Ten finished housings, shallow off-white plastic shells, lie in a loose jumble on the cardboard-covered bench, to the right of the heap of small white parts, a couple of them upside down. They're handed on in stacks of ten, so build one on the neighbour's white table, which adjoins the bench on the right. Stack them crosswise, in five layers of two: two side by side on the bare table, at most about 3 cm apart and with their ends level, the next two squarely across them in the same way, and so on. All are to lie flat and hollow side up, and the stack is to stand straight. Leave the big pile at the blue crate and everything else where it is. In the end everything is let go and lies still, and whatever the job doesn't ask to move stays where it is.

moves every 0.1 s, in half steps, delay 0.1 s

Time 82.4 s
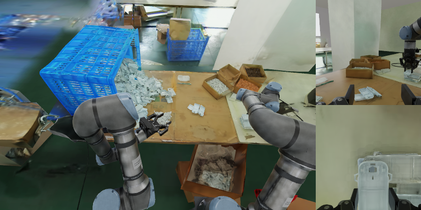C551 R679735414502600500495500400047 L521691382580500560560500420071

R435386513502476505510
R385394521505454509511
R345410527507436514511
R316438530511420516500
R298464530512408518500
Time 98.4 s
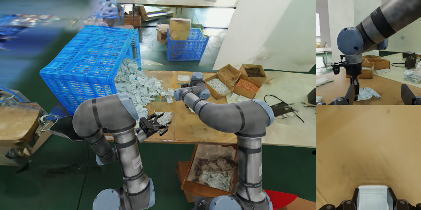C551 R570745446501600500561500579043 L521691382580500560560500420071

R455502532
R460500530
R471500522
R481502513
R488502508
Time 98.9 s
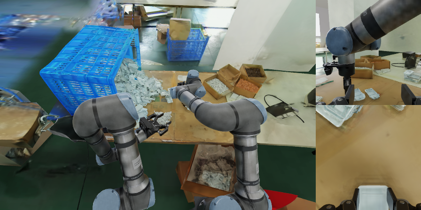C551 R564745451501600500561500579043 L521691382580500560560500420071

R494502504
R497502501
hold
hold
hold
R498502499499500502514
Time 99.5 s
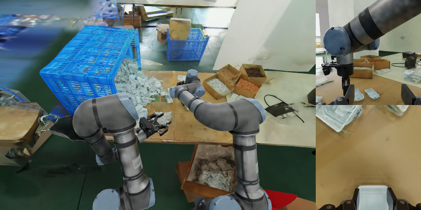C551 R563745452501600500561500579043 L521691382580500560560500420071

R498504499499500502512
R500476500499500502512
R500450500500500500512
R516398488500538500517
R530350476502574501508
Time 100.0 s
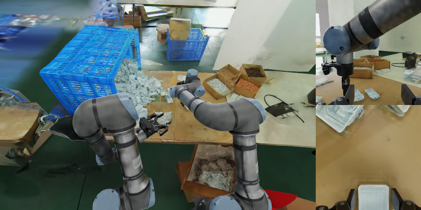C551 R562743451500600499561501579055 L521691382580500560560500420071

R561346453502620501509
R586356429500652500508
R612396406500674500500
R631430388500684500500
R632458386500666500500
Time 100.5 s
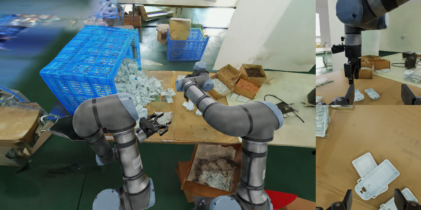C551 R570725445500600499592500539064 L521691382580500560560500420071

R628476389500646500500
R597488416500602500500
R565492443500564500500
R536496468500534500500
R518496484500516500500
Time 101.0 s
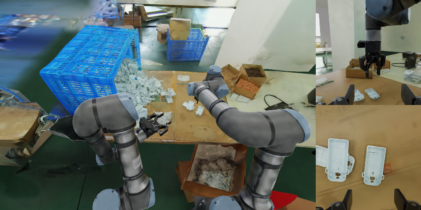C551 R588720430500600499593500464064 L521691382580500560560500420071

R510496493502508501500
R504498495
R503498497
hold
hold
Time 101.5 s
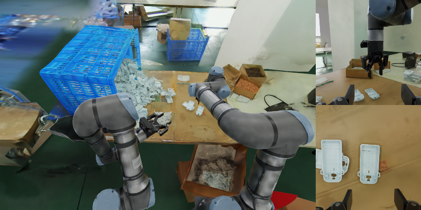C551 R590720428500600499591500459064 L521691382580500560560500420071

hold
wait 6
R503534517498504499500
R507568534498506499500
R510612546498510499500
R511644549500512500500
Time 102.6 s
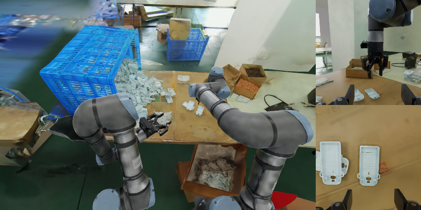C551 R590722430500600500591500458064 L521691382580500560560500420071

R509642539500510500500
R506630525500508500500
R505600513
R502576505
R502550501
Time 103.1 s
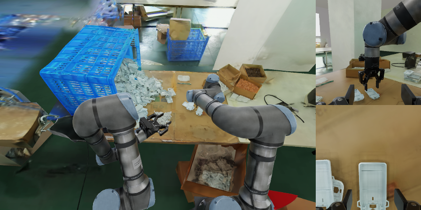C551 R591741435500600500588500453064 L521691382580500560560500420071

R500530500
R500518500
R500510500
R501508498500500500460
R501506498500500500460
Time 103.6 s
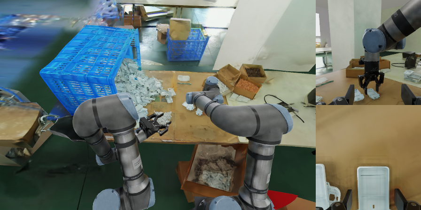C551 R591745435500600500588500453064 L521691382580500560560500420071

R501506498500500500460
R501506498
R500504500498500499460
R500504500498500499460
R500504500498500499460
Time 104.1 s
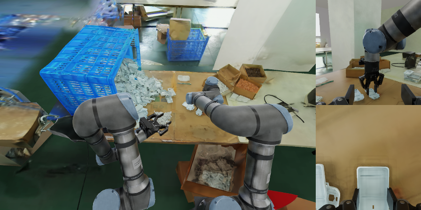C551 R591745435499600500588500453044 L521691382580500560560500420071

R500504500498500499460
R500504500
R500504500
R500504500
R501480498
R501456498
R522410490
R542366484
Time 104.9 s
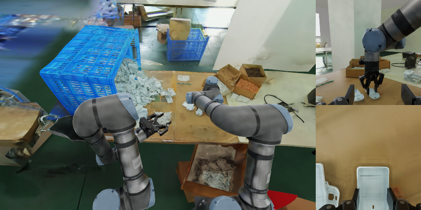C551 R592744435500600499588500453043 L521691382580500560560500420071

R589366463501514498490
R629380446501526498490
R662414432501546498490
R682444421500560500490
R694468414500574500490
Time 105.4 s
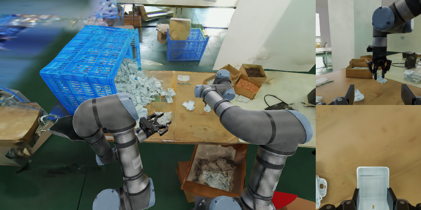C551 R605726429500600500583500445043 L521691382580500560560500420071

R699482412500582500490
R703490409500590500490
R705494410500594500490
R706494410500596500490
R706496410500596500490
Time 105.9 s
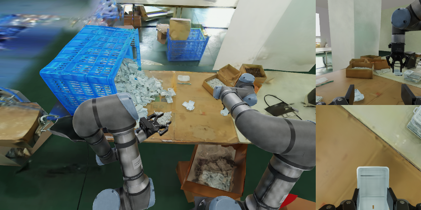C551 R635724416500600499553499415043 L521691382580500560560500420071

R707500409500590500490
R706502410500586500490
R691524416500572500490
R672542423500558500490
R626554443500540500490
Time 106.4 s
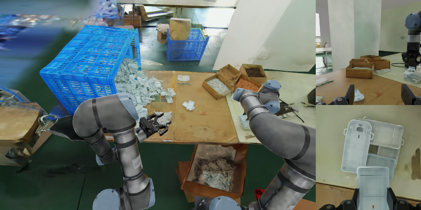C551 R666724403500600500510500400043 L521691382580500560560500420071

R584562463500524500490
R549550478500514500490
R525536489500506500490
R511522494
R505512498
